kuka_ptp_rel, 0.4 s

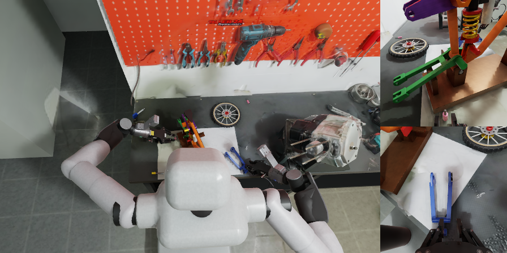R joints -68 38 41 -133 30 28 39, 245 -275 54, 52 46 -72, 59 -80 -9, 23. L joints -65 49 103 -70 -56 -20 -54, 427 105 19, -1 -87 -49, -100 2 -1, 23. Camera -117 42 1152, 47 -3 -88, -5 -100 1

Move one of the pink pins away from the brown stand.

R: GRIP(23.6)
L: PTP_REL {A1 0.42, A2 -1.28, A3 -0.05, A4 1.19, A5 -0.06, A6 -0.58, A7 -0.20}
L: GRIP(8.2)
